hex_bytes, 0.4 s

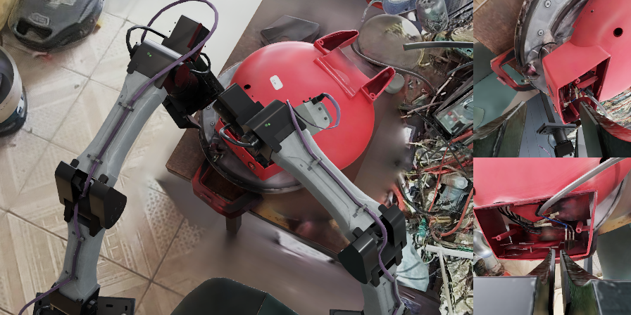R 56 1101 445, 24 88 41, 50 25 -83, 6. L -58 1101 514, 23 95 19, 80 -30 52, 61. Camera 1306, 0 94 35, 100 0 0

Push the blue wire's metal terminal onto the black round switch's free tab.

7FF801802800800800F288178097F97DD7FC8024A3
